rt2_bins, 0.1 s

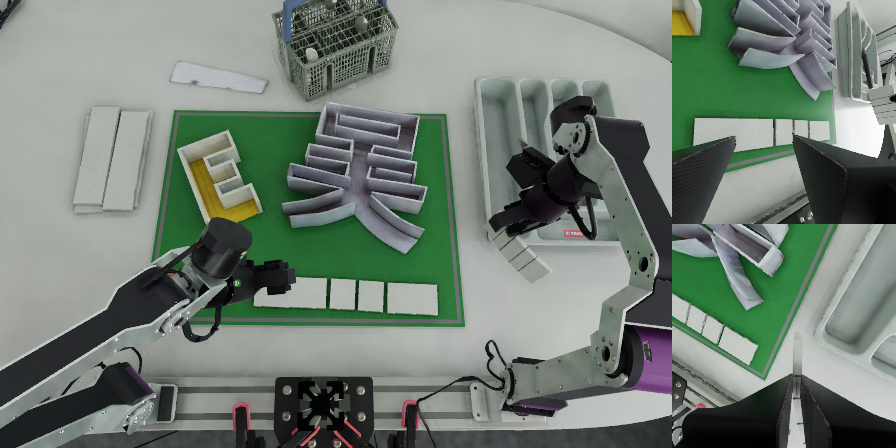R 255 -302 150, -11 15 -98, 38 -91 -18, 7. L 189 80 127, 30 -50 -81, -4 -86 51, 51. Camera 0 -6 861, 35 -2 -94, -1 -100 1

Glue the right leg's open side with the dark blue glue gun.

0 127 121 129 126 127 133 255 128 131 128 134 127 125 111
